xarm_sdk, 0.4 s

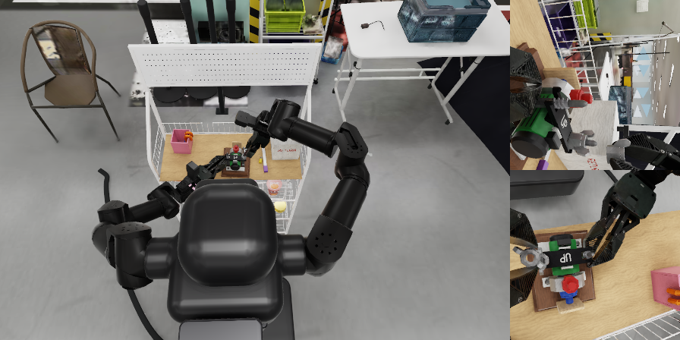R 525 -52 172, 7 40 -91, 98 -18 0, 21. L 553 49 75, 74 -66 -13, -67 -74 0, 0. Camera -196 -49 1268, 50 -3 -87, -3 -100 2
right.set_servo_cartesian([525.2, -52.2, 171.9, -179.7, -24.1, 79.5])
right.set_gripper_position(186)
left.set_servo_cartesian([552.9, 48.5, 75.5, -178.4, -82.4, -43.6])
left.set_gripper_position(0)

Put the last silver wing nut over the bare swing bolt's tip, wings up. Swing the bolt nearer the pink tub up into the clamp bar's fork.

right.set_servo_cartesian([529.8, -12.4, 193.7, -180.2, -24.1, 96.3])
right.set_gripper_position(0)
left.set_servo_cartesian([552.8, 48.5, 75.6, -179.0, -82.5, -43.1])
